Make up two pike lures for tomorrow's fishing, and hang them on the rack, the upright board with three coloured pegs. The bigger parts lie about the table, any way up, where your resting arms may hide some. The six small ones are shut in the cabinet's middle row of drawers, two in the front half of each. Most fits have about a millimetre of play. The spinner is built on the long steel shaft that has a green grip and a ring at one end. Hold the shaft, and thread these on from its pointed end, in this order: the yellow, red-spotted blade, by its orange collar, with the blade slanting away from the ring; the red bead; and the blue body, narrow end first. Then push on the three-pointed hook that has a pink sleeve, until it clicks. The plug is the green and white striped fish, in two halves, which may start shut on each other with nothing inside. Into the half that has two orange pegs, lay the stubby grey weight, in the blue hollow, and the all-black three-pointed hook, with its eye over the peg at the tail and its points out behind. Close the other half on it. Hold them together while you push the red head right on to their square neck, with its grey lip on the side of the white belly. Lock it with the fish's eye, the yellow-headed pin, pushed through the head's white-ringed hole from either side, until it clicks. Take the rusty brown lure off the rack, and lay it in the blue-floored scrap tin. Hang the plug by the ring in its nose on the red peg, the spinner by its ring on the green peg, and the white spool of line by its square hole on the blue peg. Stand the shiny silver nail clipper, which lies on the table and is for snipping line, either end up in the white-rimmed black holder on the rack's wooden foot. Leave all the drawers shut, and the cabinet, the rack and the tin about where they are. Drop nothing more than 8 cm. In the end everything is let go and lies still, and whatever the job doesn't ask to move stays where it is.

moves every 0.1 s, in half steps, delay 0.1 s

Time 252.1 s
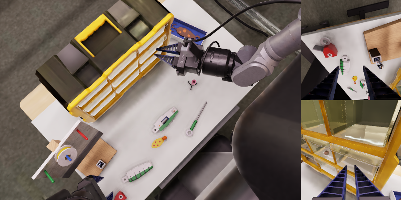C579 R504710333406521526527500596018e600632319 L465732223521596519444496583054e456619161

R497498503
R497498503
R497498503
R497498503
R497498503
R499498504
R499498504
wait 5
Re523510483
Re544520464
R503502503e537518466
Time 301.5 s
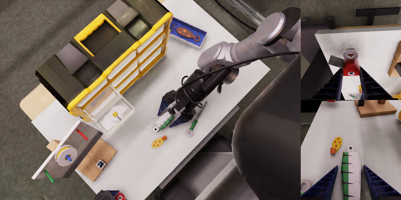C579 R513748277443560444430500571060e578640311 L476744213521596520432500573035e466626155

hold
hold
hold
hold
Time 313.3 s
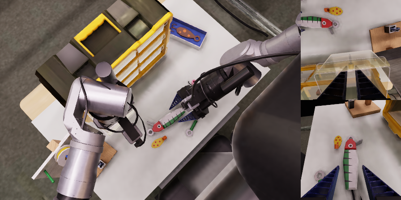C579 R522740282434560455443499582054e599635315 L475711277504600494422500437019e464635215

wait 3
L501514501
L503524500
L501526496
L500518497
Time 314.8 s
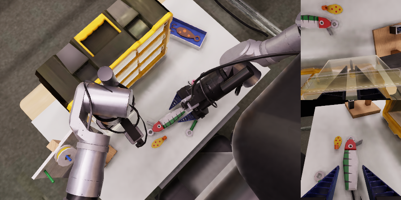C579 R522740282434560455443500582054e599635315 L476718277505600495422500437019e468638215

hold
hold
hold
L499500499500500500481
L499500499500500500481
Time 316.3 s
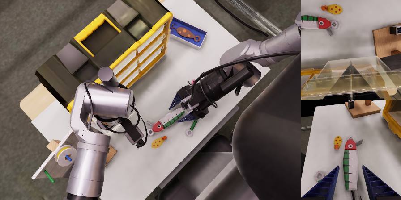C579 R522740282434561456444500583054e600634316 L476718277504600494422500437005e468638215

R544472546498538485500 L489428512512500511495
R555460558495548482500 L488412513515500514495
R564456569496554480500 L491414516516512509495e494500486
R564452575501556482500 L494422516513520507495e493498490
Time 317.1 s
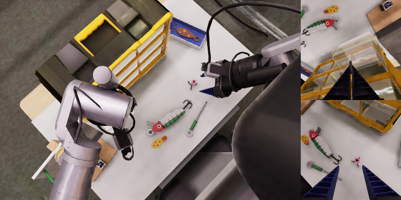C579 R545725310437578505514505599054e631618310 L477694282504599509404507474005e461634210

R541468556506518497500 L580502525521574486495e493494496
R532476542 L589510527526570489495
R515488522 L606520524532568489495
R505498507 L614528523538564488495
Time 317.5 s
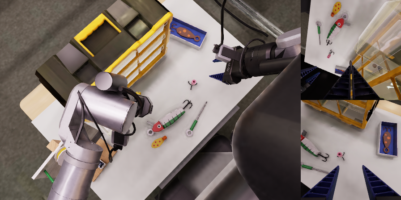C579 R553719321440579514526502597054e636610310 L495695288522596520406514532005e460634209

L620536517542558490495
L618542513545552492495e547546464
L612548505549546494495e553546454
L606552500551540492495
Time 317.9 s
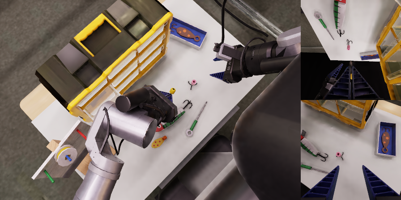C579 R553719321440579514526502597054e636610310 L519702293540583538430500572005e467641203

L587556488549532496495
L577556481551526498495
L551548477538518500495
L524540476526510502495
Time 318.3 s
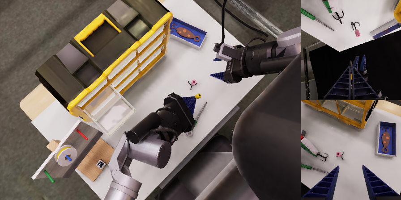C579 R553719321440579514526502597054e636610310 L538711292553563557449471581005e474646195

L508520488513504501495
L497512494e507504495
L497500503e507504495
hold
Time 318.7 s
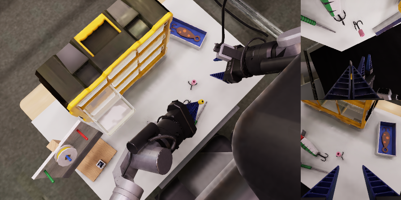C579 R553719321440579514526502597054e636610310 L540715290554559560452463580005e474646193

hold
hold
R505498494487508502472
R511498488473516505472
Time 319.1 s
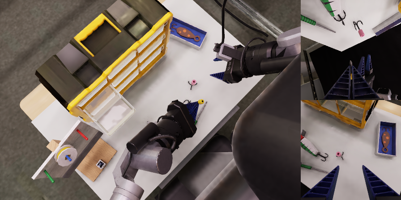C579 R553719321440579513527504596049e636609311 L540715290554559560452463580005e475647193

R516494482459526506484
R520490475448536507500
R517482470441544505500
R515476465436548504500
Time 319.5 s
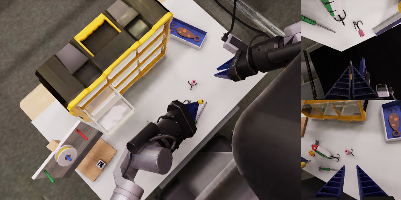C579 R556717316437578501547537580028e634603315 L540715290554559560452464580005e475647193

R510470463436550501500
R508470461436552499500
R502466459438552497500
R500464459437554494500
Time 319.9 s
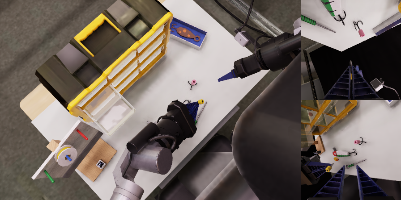C579 R558711308434574489569566529028e631596322 L540715290554559560452464580005e475647193

R492464458436558493500
R490464458436560490500
R487468461437560489500
R484472464439560487500
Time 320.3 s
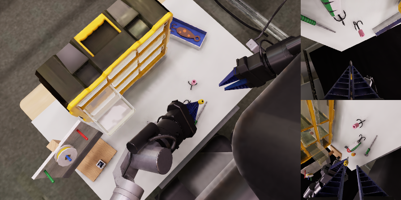C579 R556704300433572484572559464028e630592323 L540715290554559560452464580005e475647193

R483482468440562486500
R482490472441564484500
R478500477447560484500
R475508480450558484500
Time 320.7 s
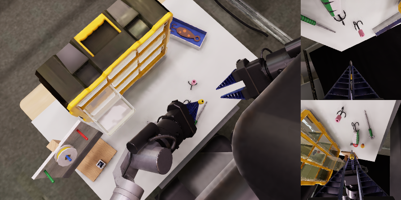C579 R553701294433573484547525415028e631594322 L540715290554559560452464580005e475647193

R468522484471534490500
R463532485493508499500
R477520495
R497506500e508510488
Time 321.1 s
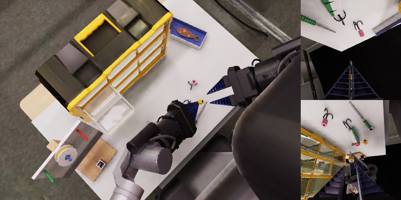C579 R546705291434573485529507405028e633601318 L540715290554559560452464580005e475647193

Re508502491
hold
hold
hold
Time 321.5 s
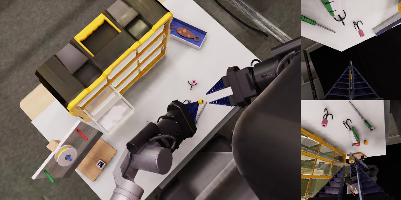C579 R546706291434573485529507404028e633603317 L540715290554559560451464580005e475647193

R491508498
R486516495
R486514495500502500500
R491510498
R491508498
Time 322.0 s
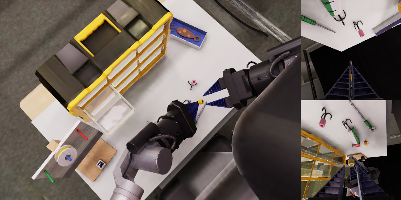C579 R544708290434574486528507404028e633606316 L540715290554559560451464580005e475647193

R490508499
R490508499
R493508499
R493508499
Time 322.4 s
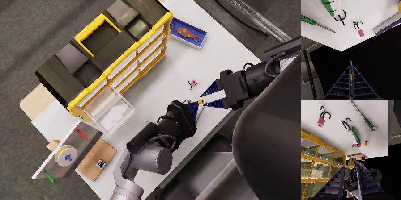C579 R542710290434574486528507404028e631608317 L540715290554559560451464580005e475647193

R493506499
R494504500
hold
hold
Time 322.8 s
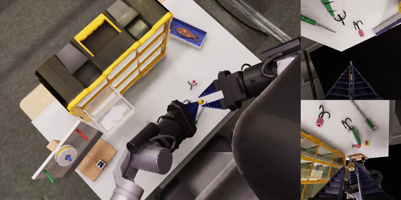C579 R541711290434574486528507404028e630610317 L540715290554559560451464580005e475647193

hold
hold
R500500500500502500472
R500500500501502501472
R500498500501500501485
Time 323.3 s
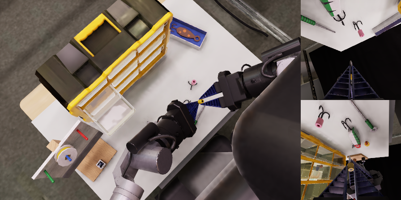C579 R541711290434574486528507404016e630610317 L540715290554559560451463579005e475647193

R499498501500500500485
R499498501500500500485
hold
hold
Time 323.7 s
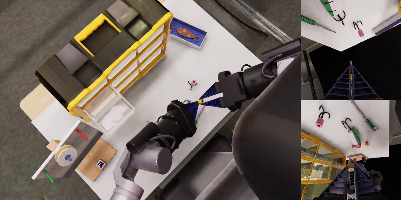C579 R541711290434574486528507404016e630610317 L540715290554559560451464579005e475647193

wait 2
L500500500500500500514
L500500500500500500509
L500500500500500500505
hold
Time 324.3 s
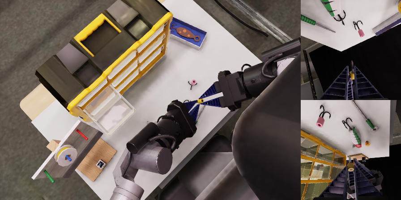C579 R541711290433573487528508404016e630609317 L540715290554559560451464579014e474646193

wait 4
R512484484492496500490 L485488486
R523466469485494502490 L472476472
R516454450473488494490 L453460454500502508500
R497452435467484489490 L442450442501504514500
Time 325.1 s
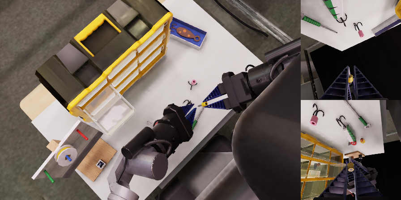C579 R544706285435573478530499405016e632606317 L535712285554560559452464580014e471644188

R492464458476486494490e417460579 L465464468502502510500
R473498464484490491490e448510536 L456470459501504520500e491478445
R464518483491494481490e490544491 L466480466501504517500
R426530483492500471490 L450474454501504523500
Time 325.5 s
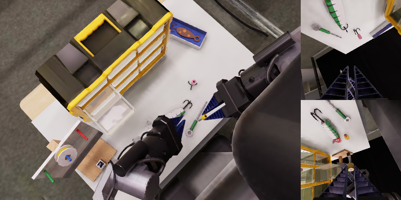C579 R540702275444573461537480409016e622606324 L526706275548566558459459581014e466638176

R399558489500512459490 L426472430501508534500
R377570498510520460490e404650450 L410472415502508540500
R390578502518532465490 L413482415500510541500
R404580504523540469490 L413488415500510541500
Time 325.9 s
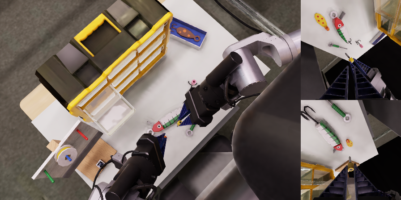C579 R521715273463587468520474406016e612630314 L509702260532577556476450583014e462627162

R438570497521546474490 L411496413501510544500e509434425
R460558502523548481490 L413500412499510545500e522438425
R488552495514530488490 L416506415497506533500
R500548492505512494490 L419510420498504520500
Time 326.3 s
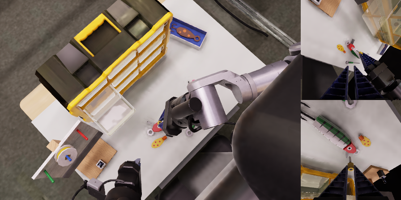C579 R509729273471596494486489402016e595647297 L490702242511584554498446584014e462613148

R504530501503506497490 L434514436500502511500
R503510497 L450514451
L473508476
L488504492
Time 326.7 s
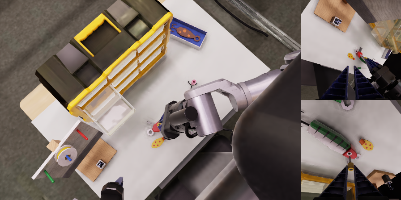C579 R509733273473596496482491402016e594649293 L479704230506584554503446584014e461601144

hold
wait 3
R500504500
R499506499
R500506500
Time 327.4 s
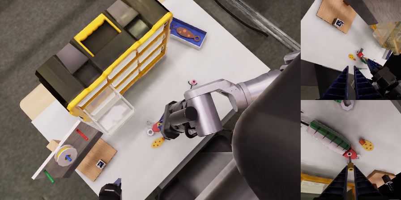C579 R509734273473596496481491402016e594649293 L478704229506584554503446584014e461600144

R500506500
R500506500
R500506500
R500510500
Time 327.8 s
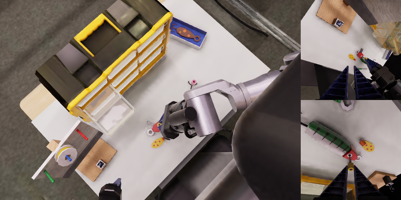C579 R509735273473596496481491402016e593649293 L478704229506584554503446584014e461600144

R500512500
R501506499
hold
hold
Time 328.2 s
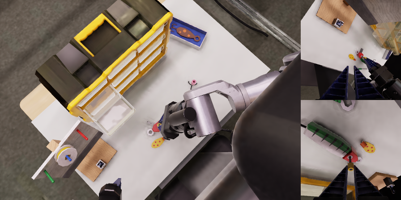C579 R509737273473596496481491402016e593650292 L478704230506584554503446584014e461600144

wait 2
R500502500
R500506500501500501490
R500508500503500503490
R503508497
R501512499
R501516499
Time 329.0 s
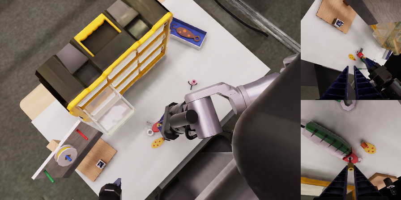C579 R509738273472596498482492402016e594650292 L478704230506584554503446584014e461600144

R500516500
R501512501
R501510501
R500512500
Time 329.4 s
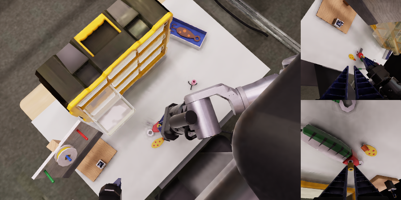C579 R509741273472596497481492402016e593650291 L478704230506584554503446584014e461600144

R500512500
R500510503
R500506503
hold
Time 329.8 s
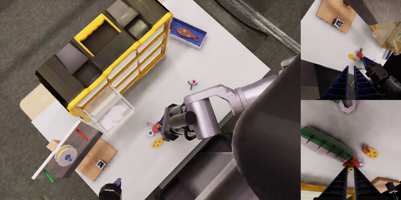C579 R509743273472596497481492402016e593650290 L478704230506584554503446584014e461600144

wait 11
R501502501501500501514
R501502501501500501507
hold
hold
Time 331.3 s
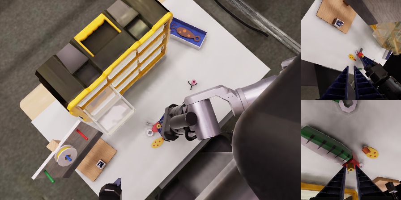C579 R509743273471596498482492402023e593650290 L478704230506584554503446584014e461600144

R509480502
R517460502
R527444509483502504500
R537438515466502507500
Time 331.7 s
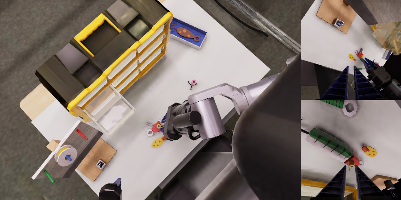C579 R512738273471596495481490402023e597649293 L478704230506584554503446584014e461600144

R511436521468498520500
R478436507474494531500
R464446497485494540500
R460454496494496548500
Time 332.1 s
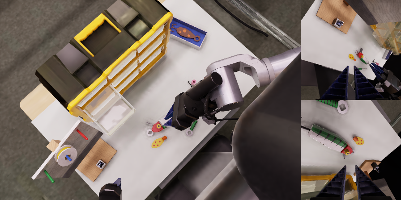C579 R512725275456586475488467406023e608641304 L478704230506584554503446584014e461600144

R458462486501500550500
R454468488508502548500
R445468483513506548500
R443474486522508547500
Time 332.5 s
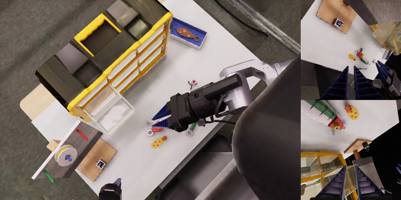C579 R501715272427564477502468405023e613641298 L478704230506584554503446584014e461600144

R444482484527510544500
R443490488531514540500
R450496489530514533500
R460504493525512526500
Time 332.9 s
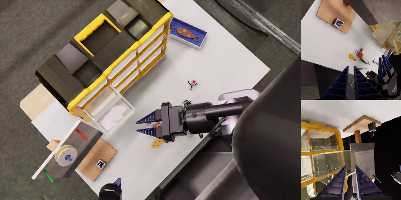C579 R488710269408539494503491400023e610648279 L478704230506584554503446584014e461600144

R468508511515508514500
R473508524
R465500538
R459500541
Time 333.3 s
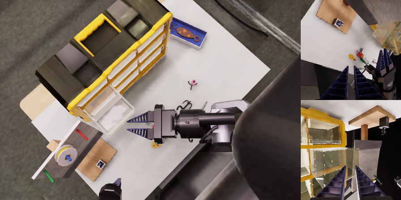C579 R481711271405531501499500400023e602651273 L478704230506584554503446584014e461600144

R451500550
R444500558
R443498559
R446498559
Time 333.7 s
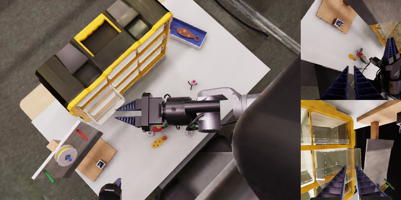C579 R471711281405531501499500400022e593652280 L478704230506584554503446584014e461600144

R459500544
R470500530
R480500519
R482498519
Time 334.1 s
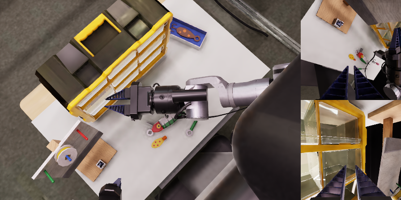C579 R463711289405531502499501400022e585652286 L478704230506584554503446584014e461600144

R489498512
R496498504
hold
hold
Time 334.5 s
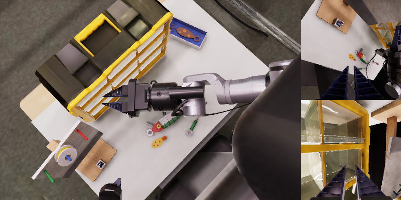C579 R462711291405531501499501400022e583652287 L478704230506584554503446584014e461600144

R514500485 L507508510493492490540
R531500469 L515514519485484481540
R567492489517496494500 L536530549483480477533
R593478520535492489500 L553546573482478475514
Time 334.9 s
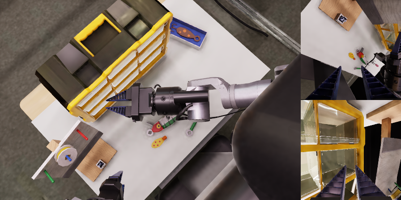C579 R467711287405532502500503400022e589651285 L480707233510587548491453588051e459606148

R608476542540490485500 L565552589483480477500
R611480545540490485500 L562556589486482479500
R613490549542490487500 L565558589486484479500
R613498549539490487500 L563562585485484481500e551596593
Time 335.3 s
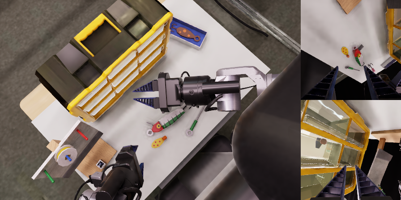C579 R490708296409541506509533406022e612645289 L494718250519590539471467590059e464629163

R613506552540492485500 L563564585485484481500e559584595
R611508553540492485500 L563566582484482479500
R611512553540490485500 L557566577482480478500
R611516556543490485500 L555568567482480478500
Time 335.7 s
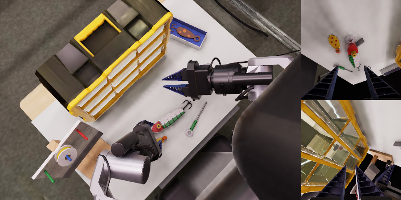C579 R514709307413548513520558421022e627636290 L508731269528590532456483588059e474645183

R609520553526494489500 L539560546482482481500
R604524552508500494500 L527548527484484482500
R581520545 L508526512491490492500
R561518531 L499508504
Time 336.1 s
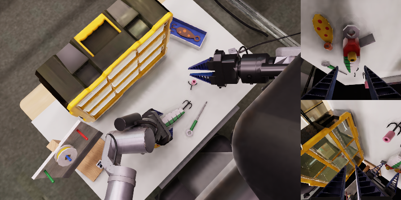C579 R535713317415550518527569432022e635628290 L516742278537589526444499583059e482650199

R530508517
R512504508
hold
hold
